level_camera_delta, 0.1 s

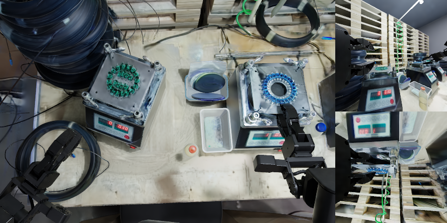R 354 799 176, -2 44 90, -2 -90 44, 28. L -257 727 90, 59 -2 81, 1 100 2, 40. Camera 1097, 0 98 21, 100 0 0

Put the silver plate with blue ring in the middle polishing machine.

R502513481496500500499 L500500500500500500499
